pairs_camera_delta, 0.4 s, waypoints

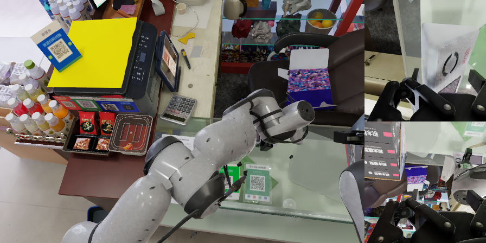R 464 38 745, 14 -2 99, -99 -1 14, 89. L 324 61 1191, -18 28 94, -11 95 -30, 89. Camera 1104, -11 -48 -87

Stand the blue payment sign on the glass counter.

L: position x=-3 y=-18 z=-51 rotation rx=-0.4 ry=+0.3 rz=-0.8
